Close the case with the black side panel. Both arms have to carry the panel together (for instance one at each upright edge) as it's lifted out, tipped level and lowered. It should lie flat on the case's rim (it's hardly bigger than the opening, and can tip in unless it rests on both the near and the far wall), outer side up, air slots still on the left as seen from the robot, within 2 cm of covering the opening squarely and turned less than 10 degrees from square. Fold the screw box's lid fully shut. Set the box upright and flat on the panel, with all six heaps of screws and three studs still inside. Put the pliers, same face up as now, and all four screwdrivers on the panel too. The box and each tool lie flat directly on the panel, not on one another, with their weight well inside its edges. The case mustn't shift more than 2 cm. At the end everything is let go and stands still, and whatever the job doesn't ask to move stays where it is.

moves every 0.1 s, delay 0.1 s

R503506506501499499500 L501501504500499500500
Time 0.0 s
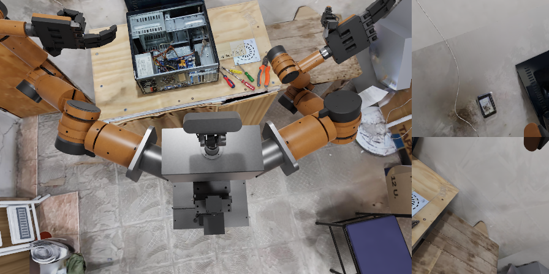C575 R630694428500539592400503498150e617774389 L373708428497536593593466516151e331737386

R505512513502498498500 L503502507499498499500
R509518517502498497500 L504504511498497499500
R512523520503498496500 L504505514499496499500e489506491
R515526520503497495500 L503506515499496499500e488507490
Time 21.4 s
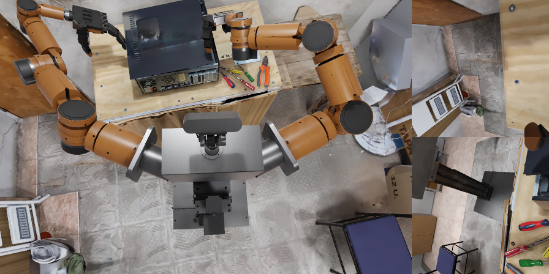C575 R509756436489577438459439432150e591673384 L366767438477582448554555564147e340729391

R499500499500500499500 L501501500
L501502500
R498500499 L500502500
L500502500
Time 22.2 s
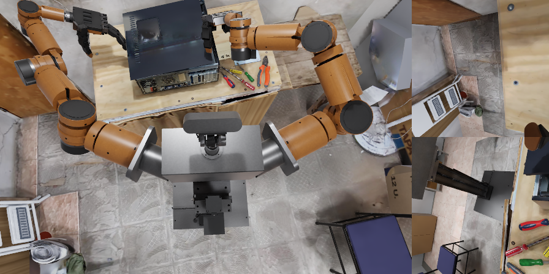C575 R509756436490578438458440432150e590673384 L366769438477583448554555564147e340729391

R498500499 L500502500
L500502501500500499500
L500502501
L501501500e500505500
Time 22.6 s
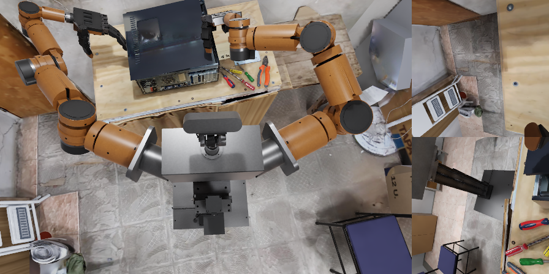C575 R509756436491578438457441432150e589674383 L366770439478583448554554564147e340730391

Le499506500
hold
hold
hold
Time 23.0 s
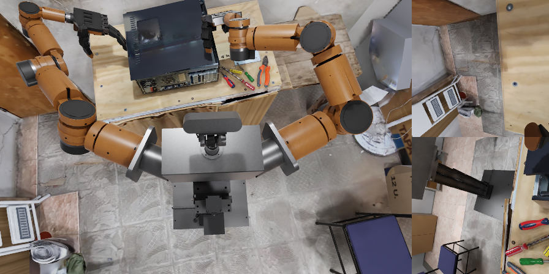C575 R509756436491578438457441432150e590674383 L366770439478583449554554564147e341731391

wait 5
R502500500
R506500500 L501499500
R509499501 L503495500500500503500
R511499502 L504493501499500506500
R513499502 L505492501499500507500
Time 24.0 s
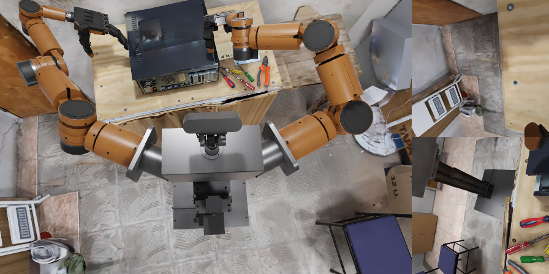C575 R512756436490578438458440432150e592672384 L367769439475582448553557564151e341731391

R516498502 L507488501499500508500
R520497503 L506491502500500507500
R522496504 L506492502500500506500
R511498503504501499500 L504495501499501505500
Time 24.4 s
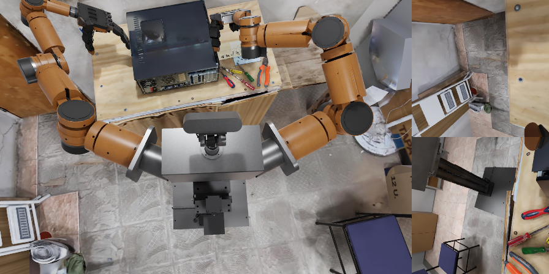C575 R519755438491578438458440432150e598669384 L370765439467577446546563563151e343728393

R500499501507502499500 L503495501
R502502502510502499500 L497498499
R506505506512502499500 L491502498500500499500
R513509512512501498500 L484502498501499497500
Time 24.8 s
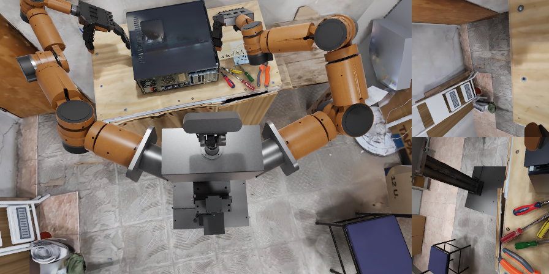C575 R521755439488585448455449427150e598666380 L369764439464576446545565562151e344725393

R517512517513501498500 L479500497501499496500
R519515520512499499500 L474494492500500496500
R520518521510498499500e508508513 L472487487500500495500
R519520521508497499500e510512519 L475482485501499495500e485496493
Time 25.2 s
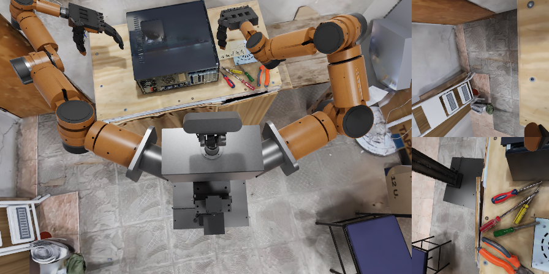C575 R527761448487593466455464418150e598665379 L359762436469579447548561562151e340723391

R514521520507495500500 L479479484501499496500e485498493
R512520519507494500494 L483484486
R509520518506493501494 L488487487500500498500
R507519517506493502491 L494494493
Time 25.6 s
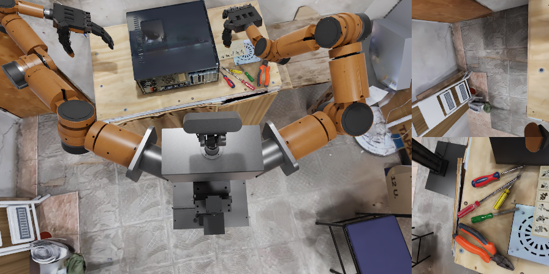C575 R532769457488596476463473411144e603672388 L351754429474581448551558563151e334721388

R506519516506492503491
R504518515505491503490
R504517515505491503490
R504515514505490504491
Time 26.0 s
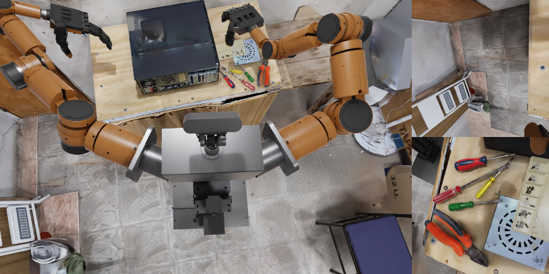C575 R533776464485597483477480405125e610681397 L350753428474581448552557563151e333721387

R504514512505490504491
R504513512505489503490
R505513511504489502491
R507513510503489501490
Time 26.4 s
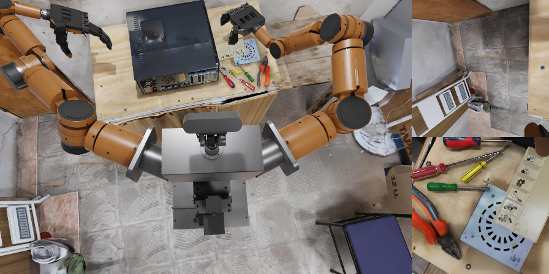C575 R533782469482597487495486401107e617690404 L350753428474581448552557563151e333721387

R506513509503488500490
R508513509502488498491
R509513508500488497491
R509512509498490496490
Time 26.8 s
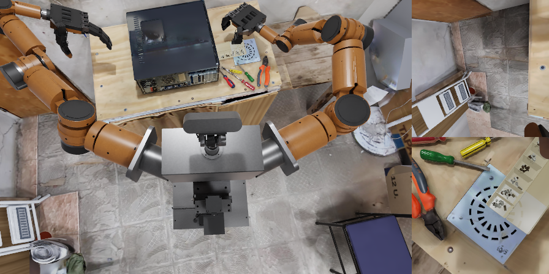C575 R536788473485598485517488402087e620696407 L350753428474581448552557563151e333721387

R509512509497491494491
R506508508497492492490
R505506509497494491490
R502503508497496492500
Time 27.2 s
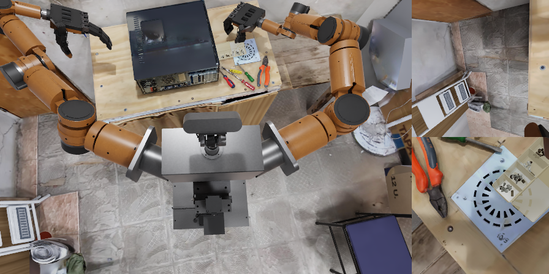C575 R539792476496598479526480405068e617698407 L350753428474581448552557563151e333721387

R500502506496497492500
R498501505496498491500
R496500504497499490500
R494499502498499491500
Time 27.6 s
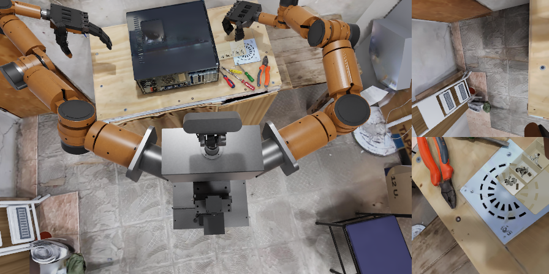C575 R539793478511595471525469408068e606698405 L350753428474581448552557563151e333721387

R494499500499499492500
R495500499499499493500
R496501499500499495500
hold
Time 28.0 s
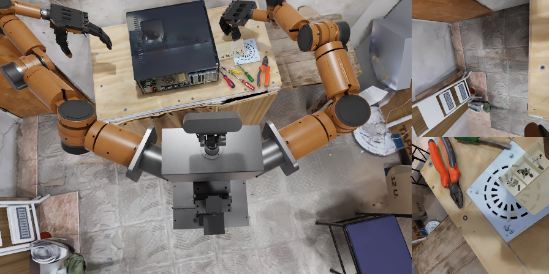C575 R537793478521593470522466409068e598699402 L350753428474581448552557563151e333721387

hold
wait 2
R501510501500501500500
R501521501500502500500
R501525498
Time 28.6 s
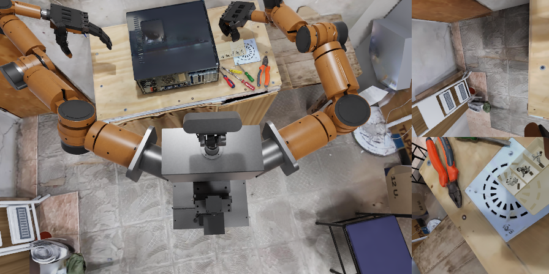C575 R537796478522593471521466408068e597700402 L350753428474581448552557563151e333721387

R501524497
R501518495
R501513494
R501507492
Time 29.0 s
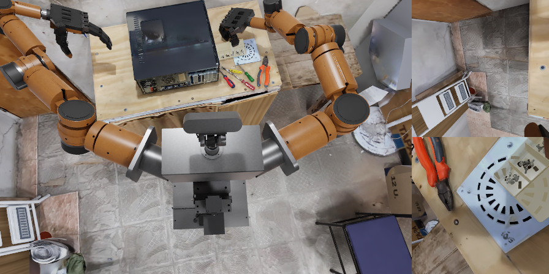C575 R537805477522593471521466408068e598704403 L350753428474581448552557563151e333721387

R501503490
R501495493
R501489496
R501487496
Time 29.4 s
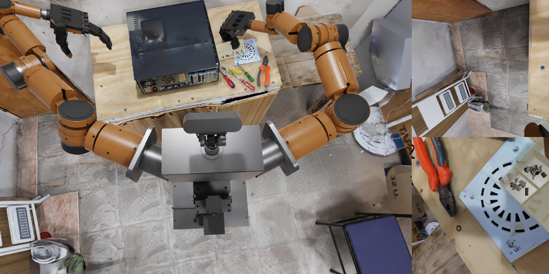C575 R538805473521593470521466408068e600702403 L350753428474581448552557563151e333721387

R501488494
R501489492
R502490491
R502490491
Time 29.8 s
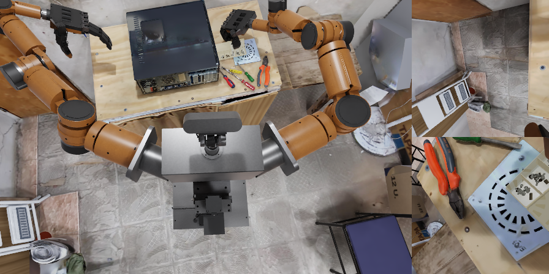C575 R539800470522593470521466408068e601696402 L350753428474581448552557563151e333721387

R501490490
R501492489
R502494488
R502497487
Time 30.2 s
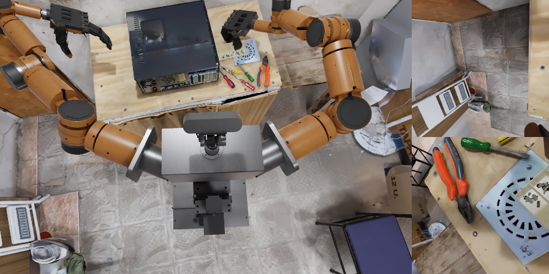C575 R540797466522593470521466408068e604690400 L350753428474581448552557563151e333721387

R502499487
R502501487
R502503487
R502506488
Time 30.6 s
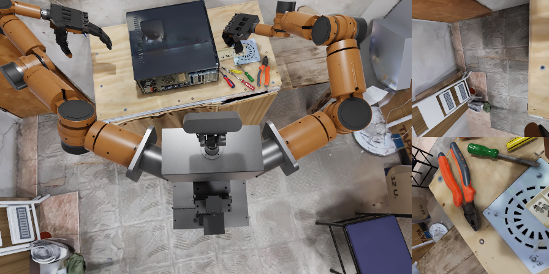C575 R541797460522593471521466408068e608687400 L350753428474581448552557563151e333721387

R502508490
R501509492
R501510493
R501506496
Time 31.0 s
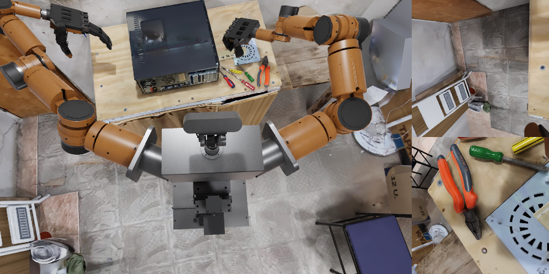C575 R542800456521593471521466408068e609687400 L350753428474581448552557563151e333721387

hold
hold
hold
hold
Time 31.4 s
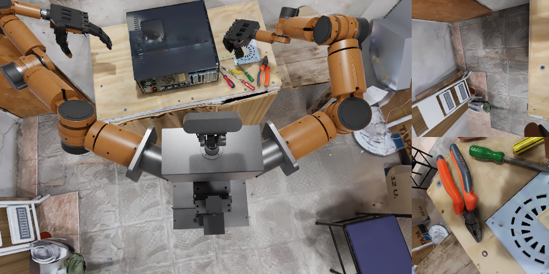C575 R542801456521593470521466408068e609688401 L350753428474581448552557563151e333721387

R500501500
R500502500
R500502500
hold
R500502500
R500503500
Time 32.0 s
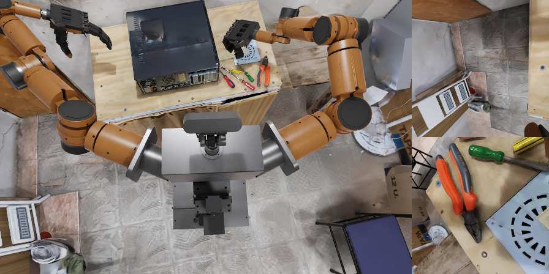C575 R542802456521593470521466408068e609688401 L350753428474581448552557563151e333721387

R500503499
R500500500
R500500500
hold
